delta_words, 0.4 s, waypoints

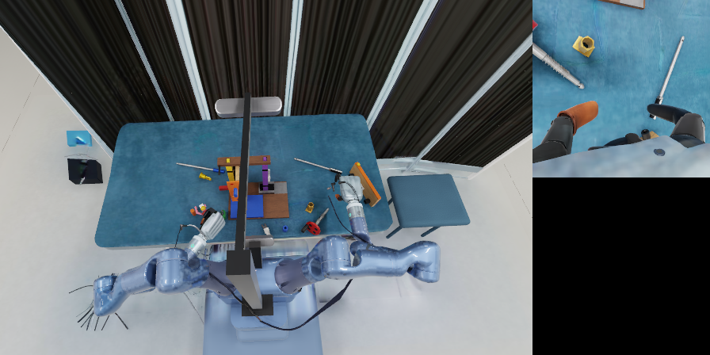R 289 1063 520, -30 88 36, -5 -39 92, 50, tips 1 95 120, -9 137 137, -13 79 74, -29 85 66, -47 88 59. L -258 1138 429, -43 65 62, 81 -1 58, 19, tips -3 103 110, 14 124 133, 23 76 91, 36 82 76, 55 87 71. Camera 1265, -1 88 48, 100 1 0

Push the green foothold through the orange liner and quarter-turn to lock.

R right 0 open 6t500500499i500500500r500500500l500500500 L left 35 up 6 away 33 tipaway 1 cw 17 tipleft 2 close 19t500500500
